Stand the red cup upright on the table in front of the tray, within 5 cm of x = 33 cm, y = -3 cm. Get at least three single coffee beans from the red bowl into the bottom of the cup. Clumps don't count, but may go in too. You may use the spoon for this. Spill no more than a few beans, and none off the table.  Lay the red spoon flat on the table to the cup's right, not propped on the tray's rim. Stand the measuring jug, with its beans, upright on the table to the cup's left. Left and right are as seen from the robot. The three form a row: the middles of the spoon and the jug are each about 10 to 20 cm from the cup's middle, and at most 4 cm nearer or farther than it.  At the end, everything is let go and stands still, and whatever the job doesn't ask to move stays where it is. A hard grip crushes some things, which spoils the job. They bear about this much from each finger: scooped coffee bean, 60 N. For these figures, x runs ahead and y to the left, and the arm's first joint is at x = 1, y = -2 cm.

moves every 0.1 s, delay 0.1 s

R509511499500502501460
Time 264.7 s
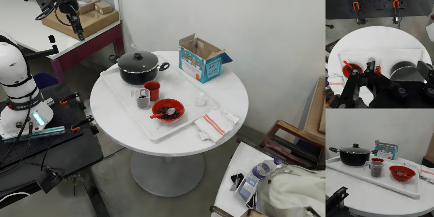C543 R410612482508600502450502586084e311538406

R519521499501503501460
R529531498501505501460
R536538496501506502466
R538540494500506502475
R539540493500506502483
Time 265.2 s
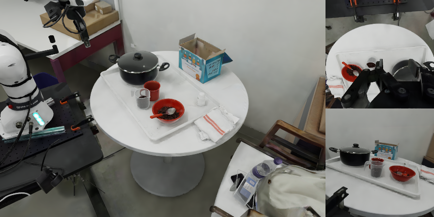C543 R419622482506600503455500589041e319532412

R539540493500505502492
R538539493500505501500
R538539493500504501500
R539539493500504501500
R539538493500504501500
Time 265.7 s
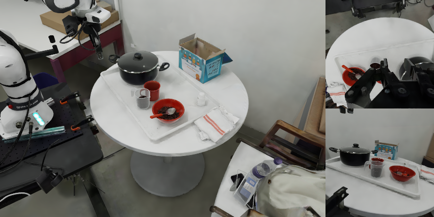C543 R429635481504600504461497592037e332524421

R540537494500504502500
R541537494500504502500
R542537495500504501500
R542538495500504501500
R542539495500504501500
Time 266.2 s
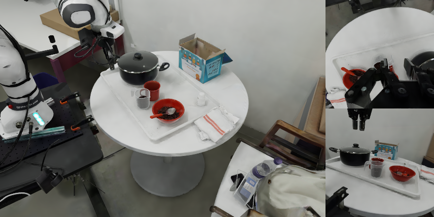C543 R441648480502600505468496595037e351520431

R541539495501504502500
R542539495501505502500
R542539496502505502500
R541539497502505502500
R540540497502505501500
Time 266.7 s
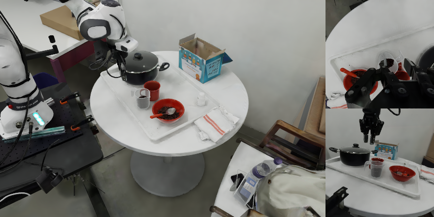C543 R455663479500600506475494597037e373522441

R540540497502505501500
R538537497502505501500
R531528498502503501500
R527524498502503500500
R524520499
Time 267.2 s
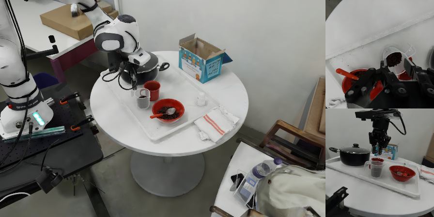C543 R465675478498600507480492598037e388527447

R521517499502502500500
R518515498
R516512499502502500500
R514510499
R513509500
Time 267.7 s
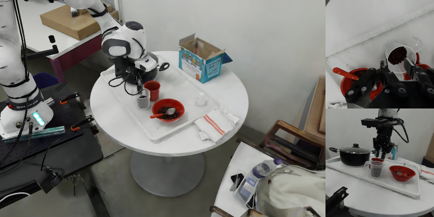C543 R469679478497600508483492598037e394530449

R512508500
R511508500502501499500
R510508500
R508506500
R506503500
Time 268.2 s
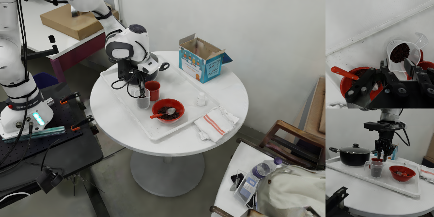C543 R472682477497600508484492598037e397532450

R505501501
R504500501
R504500501
R503500500
R503500500
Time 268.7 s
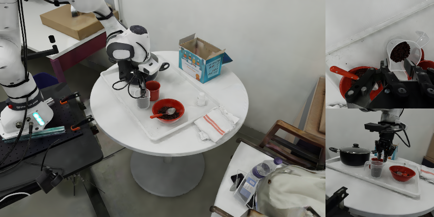C543 R473682478498600509484491598037e398533450

hold
hold
hold
hold
hold
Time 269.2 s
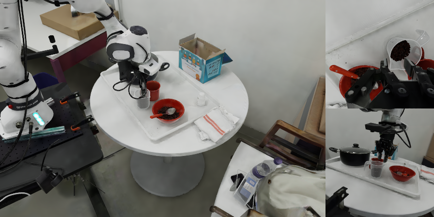C543 R473682478498600510484490598037e399533450

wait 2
R499510498500502500500
R498517497500503500500
R497523497499504500500
R497519497
R497517498
R498513499500503500500
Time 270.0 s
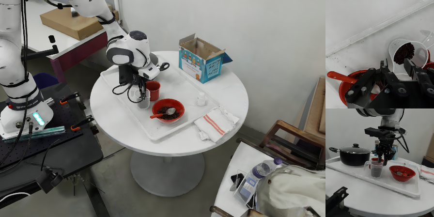C543 R473689476499600509486491599037e402536451

R499511500500503500500
R499510499500503500500
R500510499
R500510499500503500500
R500510499500503500500
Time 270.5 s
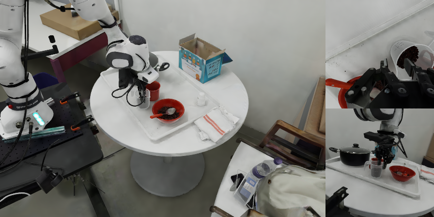C543 R472693476499600509489491599037e405538452

R500507500
R500504500
hold
hold
hold
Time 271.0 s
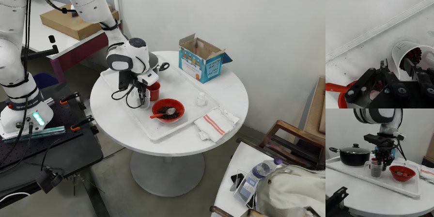C543 R472694476499600509490491599037e406539452

hold
hold
hold
hold
hold
hold
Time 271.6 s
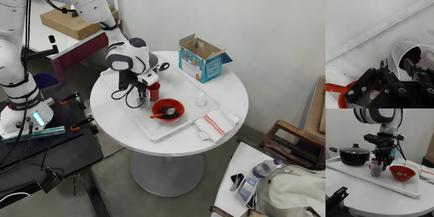C543 R472694476499600509491491599037e406539452

R499500500500500500462
R499500500500500500462
R500500500500500500465
R500500500500500500474
R500500500500500500483
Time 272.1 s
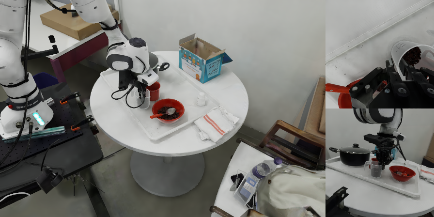C543 R472694476499600509491491599008e406539452

R500500500500500500492
R499500499500500500495
R499500499500500500495
R499500499500500500495
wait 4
R498486498
R496472496
R492451494
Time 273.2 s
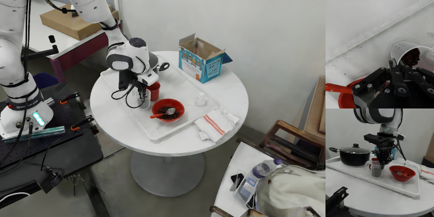C543 R473694476500600510491490599004e404537451

R488431491
R473434497499498501495
R460444504499497502495
R451459510499496502495
R446476515499495502495
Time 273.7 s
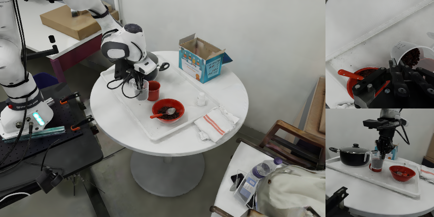C543 R466676477500599510489490599004e391528447

R445487517499495502495
R446493518499495501495
R462493513499497500495
R465493514499497499495
R464493515500496498495
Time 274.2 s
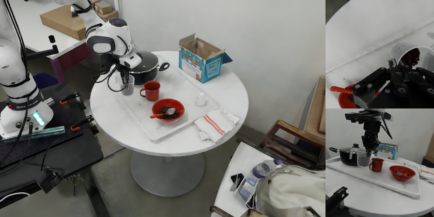C543 R449676483497600509485490598004e382524447

R459494519500496498495
R468493515500497498495
R466493516500497498496
R465493517500497498495
R460493520501496499496
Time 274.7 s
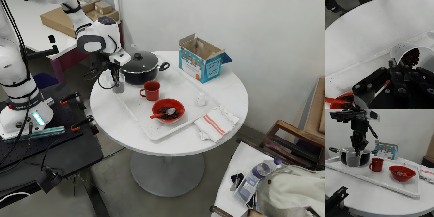C543 R438677488497600509481491598004e378523447

R468493516501497499495
R467493517501497499495
R465493518501497498495
R460494521501497498495
R468493517
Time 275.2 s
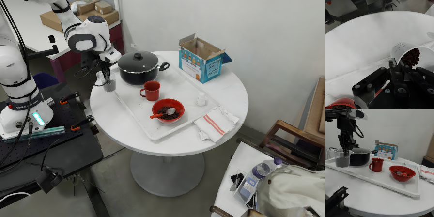C543 R423679495497600508476492597004e373522448

R467498517501498499495
R467502518502498499495
R466506519
R473516516501498499496
R483524511
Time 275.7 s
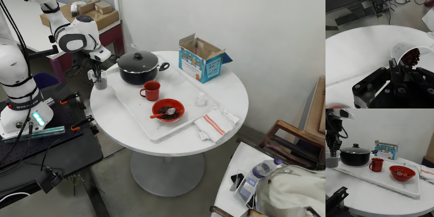C543 R412681499497600509473491596004e372522451

R491529507
R496529506
R498524506
R501519507
R504515508
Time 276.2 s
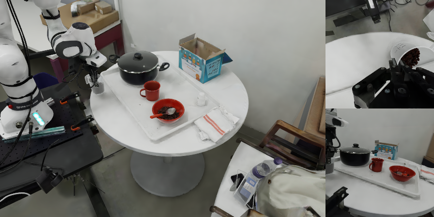C543 R408689500498600508473491596004e379526458

R506513507
R506512506
R506512506
R505512506
R505511506
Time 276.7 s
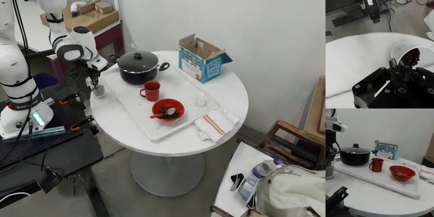C543 R409694500498600508473491596004e384529462

R504508506
R504505505
R505503505
R505501505
R505501505
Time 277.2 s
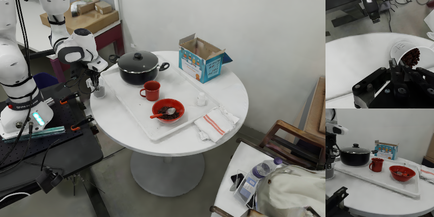C543 R409695500498600509473491596004e386531463

R504501504
R503501504
R502501502
hold
hold
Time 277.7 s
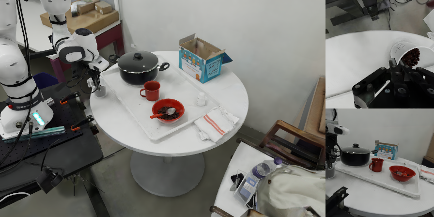C543 R410695502498600509472491596004e387531464

hold
hold
R499500499500500501534
R499500499500500501534
R499500499500500501532
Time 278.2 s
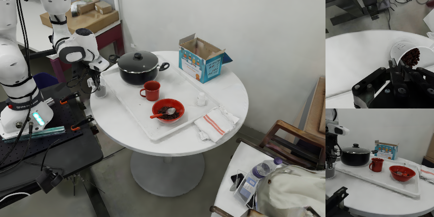C543 R410695501498600509472490596018e387531464

R499500500500500500523
R499500500500500500515
R499499500500500500507
hold
hold
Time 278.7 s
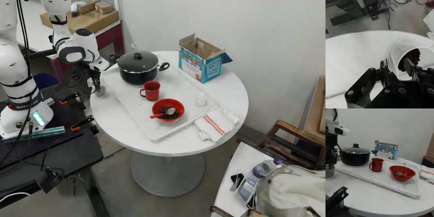C543 R410696501497600509472490596038e386530462

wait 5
R499486500
R499473500
R505453499
R511436498
R524443495500499498500
R533457492499498498500
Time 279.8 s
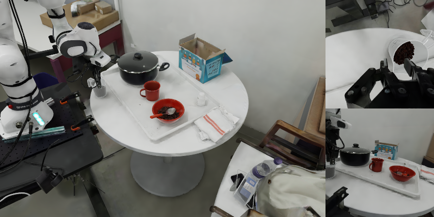C543 R414684503496599509472490595038e379526457

R537475489499498498500
R542491489
R547500491498498499500
R550504492498497500500
R552508493497496500500
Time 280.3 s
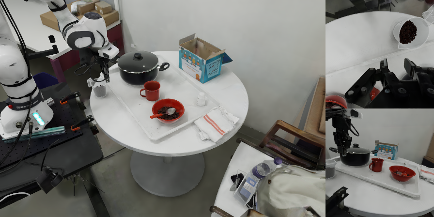C543 R430677499498600509470491595038e376523450

R553511494497496500500
R553512495497496500500
R553512495498495501500
R553512494498495501500
R554512493498495500500
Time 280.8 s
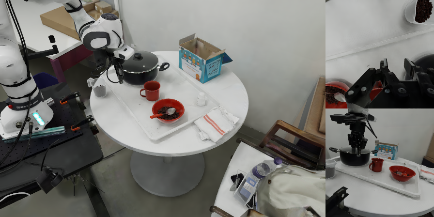C543 R446678498498600508467492594038e384526452

R554512493497496500500
R554513493497496500500
R553513494497496500500
R554513494497495500500
R554513493497495500500
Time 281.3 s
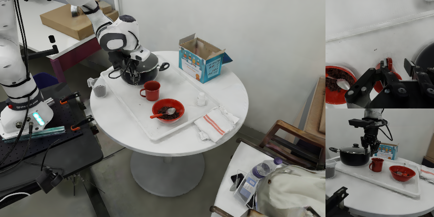C543 R464680496498600507465493593038e394531454

R551513493497496500500
R540512494497496500500
R534512494497496500500
R529511495497496500500
R526510495497497500500
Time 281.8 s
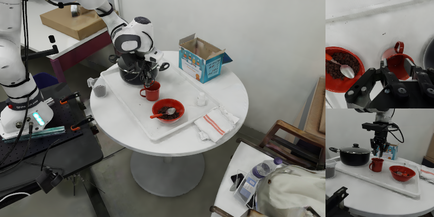C543 R478681494498600506462494592038e401536455

R524509495497497500500
R521509494497497500500
R518508494498497500500
R516508494498497500500
R515508494498498500500
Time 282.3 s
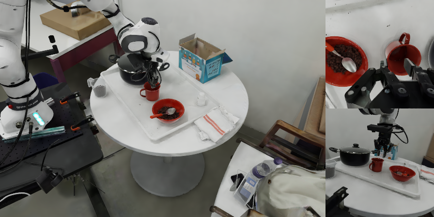C543 R484682494498600506461494592038e405539456

R514508495497498500500
R513508496497498500500
R510508496497498500500
R508508496498498500500
R506508495498498500500
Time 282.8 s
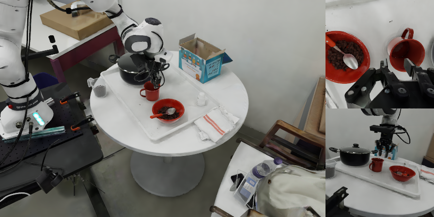C543 R487682494498600506461494592038e406540456

R504507495498498500500
R504507495498498500500
R503506496498498500500
R503506496
R502504497
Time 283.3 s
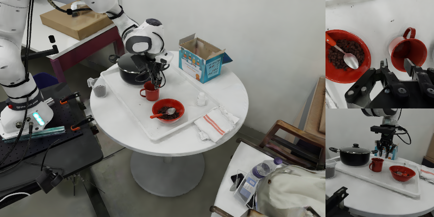C543 R488684493498600505460495591038e407541456

R502502498
hold
hold
hold
hold
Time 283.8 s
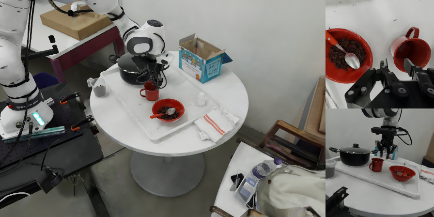C543 R488684493498600504459496591038e408542457

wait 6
R498509501
R498517501
R498523501
R499525501
R502523502
R505520503
R506516504
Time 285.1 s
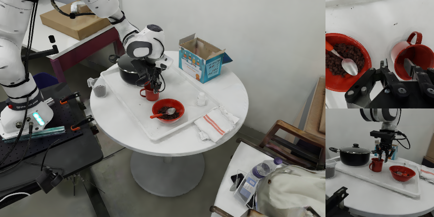C543 R486691492496600503459496591038e410545458

R507514504501500497500
R507514504501500497500
R506514504501500497500
R506512504
R507510504
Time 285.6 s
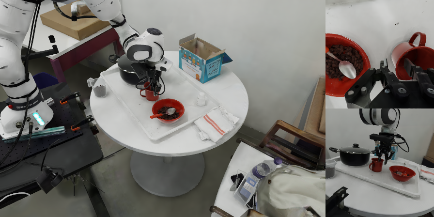C543 R486694492496600503459496591038e412547458

R507507503
R507505503
R507504503
R506504503
R505504502
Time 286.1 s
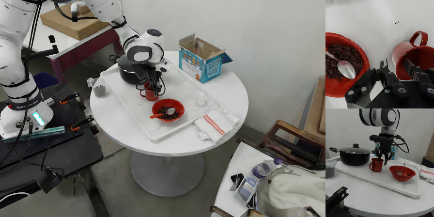C543 R487695493497600503459496591038e413548459

R503504501
R501502501
hold
hold
hold
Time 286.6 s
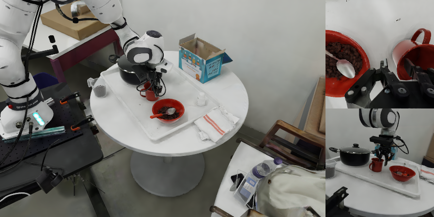C543 R487696493498600504459496591038e413548459

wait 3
R499499500500501500462
R499499500500501500462
R499499500500501500465
R499499500500501500474
R499499500500501500483
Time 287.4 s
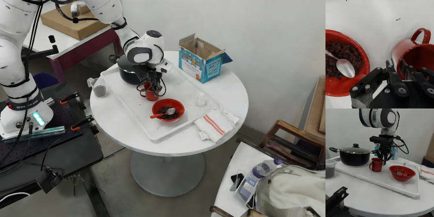C543 R487696493499600504459496591006e413548459

R499499500500501500492
R499499499500501500495
R499499499500500500495
R499499499500500500495
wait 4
R499486500
R499472500
R489456496
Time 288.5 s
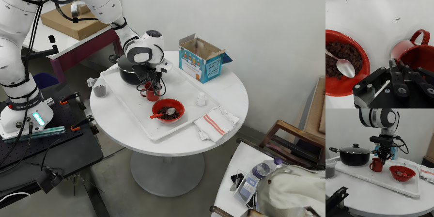C543 R488695493499600504459496591004e411546458

R476445491
R460454485
R449467481
R443482479
R456491484
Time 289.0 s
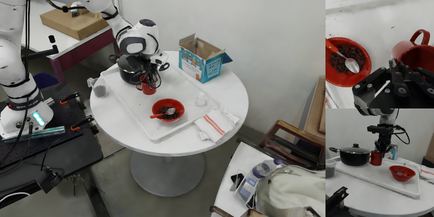C543 R478682490499600504459496591004e402537455

R460494485
R461494486
R457493484
R468492488
R466490488
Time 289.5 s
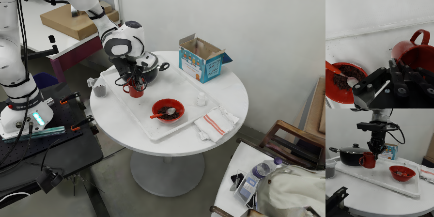C543 R463683484497600503459496591004e395531451

R465490487
R459490485
R469491489
R467490489
R465490488
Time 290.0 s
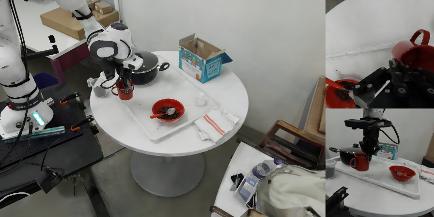C543 R449682478497600503459496591004e386526448

R460490486
R470490490
R469494490
R468498490
R466501489
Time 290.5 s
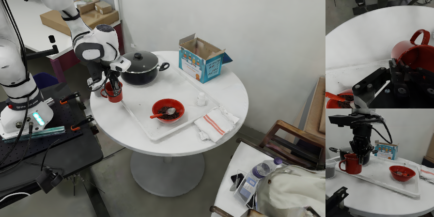C543 R435683473497600503459496591004e381524446

R474512493
R485517497
R494521501
R500523503
R503521504
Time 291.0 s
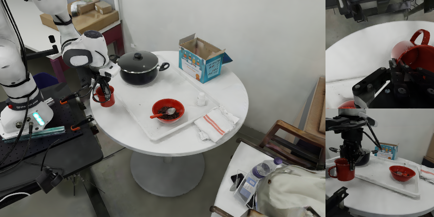C543 R428688471499600503460497592004e383525447

R505520503
R508518503
R510516503
R511514504
R511514504
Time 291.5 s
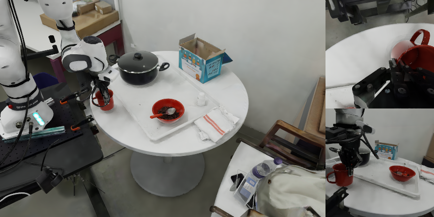C543 R427693470499600503460497592004e389528450

R511514504
R510513504
R510510504
R510507505
R510505505
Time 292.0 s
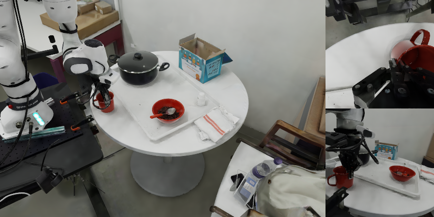C543 R427696470498600503460497592004e392530451

R510504505
R509503504
R508503503
R505503502
R503502501
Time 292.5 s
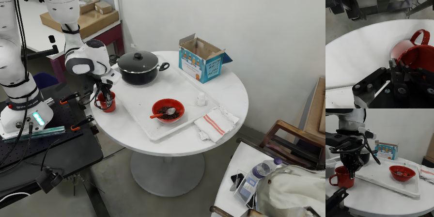C543 R429697471499600504459496591004e394531451

hold
hold
hold
hold
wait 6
R499499500500500500533
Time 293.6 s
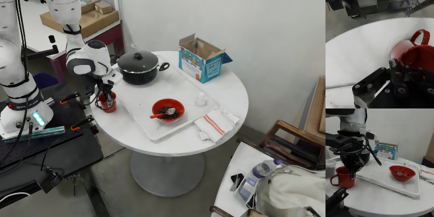C543 R429697471499600504459496591005e395531451

R499499500500500500533
R499499500500500500532
R499499500500500500523
R499499500500500500515
R499499500500500500506
